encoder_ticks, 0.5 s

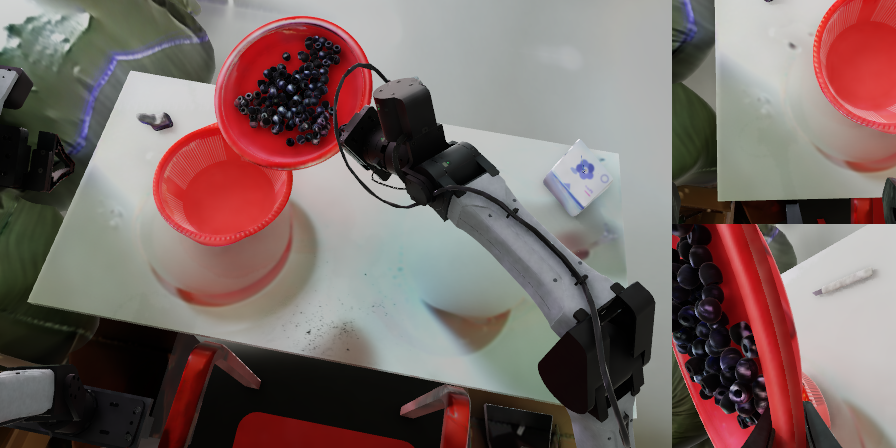R joints 43 131 123 -28 -3 64, 461 55 201, 55 59 -59, -7 -67 -74, 12. L joints 13 76 97 -85 7 11, 268 432 304, 45 -2 -89, 1 -100 2, 98. Camera -5 2 857, 42 6 -90, 18 -98 2
2538,3541,3449,1732,2017,2772,12,2194,2917,3156,1081,2123,2168,98

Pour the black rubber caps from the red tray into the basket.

2619,3558,3497,1694,2230,2661,0,2194,2917,3156,1081,2123,2168,98
